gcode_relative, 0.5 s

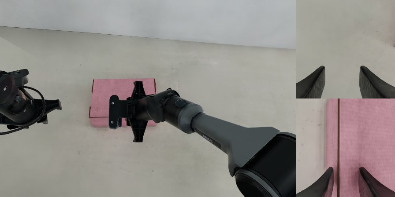R 343 65 76, 30 43 -85, 92 8 37, 28. L 264 295 144, 14 7 -99, 36 -93 -1, 39. Camera 21 -21 713, 51 5 -86, 9 -100 0

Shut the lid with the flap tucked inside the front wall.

T1 G91 G1 X-10.1 Y-1.2 Z28.2 A-0.2 B0.1 C0.0 S41.8
T2 G91 G1 X0.0 Y0.0 Z0.0 A0.0 B0.0 C0.0 S39.6
